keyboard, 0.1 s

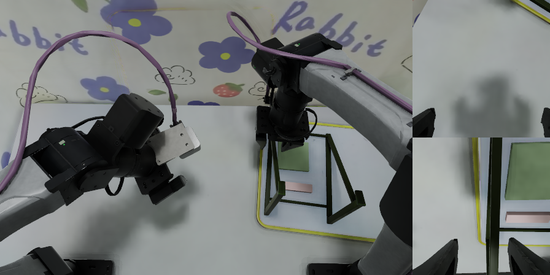R 137 604 220, -5 97 -25, 99 2 -12, 42. L -78 557 167, 42 88 22, 46 0 -89, 89. Camera 715, -1 93 37, 100 2 0

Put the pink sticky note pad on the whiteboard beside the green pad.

R> d3 r14 s3 i4 z27
